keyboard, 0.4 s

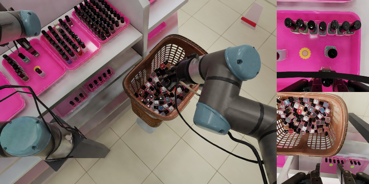R 96 591 282, -40 86 31, -60 0 -80, 37. L -497 693 467, 0 100 0, -71 0 71, 20. Camera 750, -1 94 35, 100 1 0

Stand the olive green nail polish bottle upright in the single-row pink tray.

L> r59 s1 z18
